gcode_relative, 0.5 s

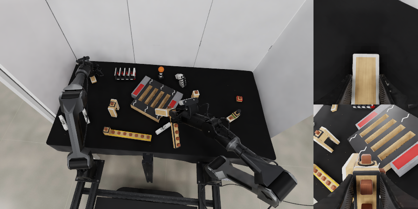R 219 -107 197, 56 59 -59, 47 -81 -36, 31. L 567 407 21, 45 23 -86, 46 -89 1, 31. Camera -158 -24 922, 50 0 -87, 3 -100 2

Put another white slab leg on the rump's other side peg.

T1 G91 G1 X-5.4 Y-11.1 Z-28.8 A9.7 B21.4 C-13.2 S0.0
T2 G91 G1 X-7.7 Y-15.4 Z35.7 A2.0 B-1.2 C-2.4 S0.0
